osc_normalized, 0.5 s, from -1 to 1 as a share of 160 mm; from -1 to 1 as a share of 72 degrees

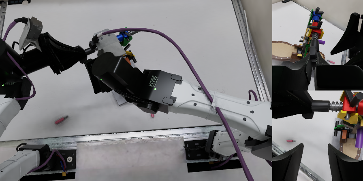R 231 70 246, 67 54 -50, 50 -83 -23, 50. L 290 121 271, 37 -93 0, -87 -34 37, 10. Camera -30 -28 804, 33 -1 -94, -7 -100 -1

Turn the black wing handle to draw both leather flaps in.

[0.000, 0.000, 0.000, 0.000, 0.000, 0.000, -0.19, -0.045, 0.120, -0.001, 0.000, -0.007, 0.002, 0.26]
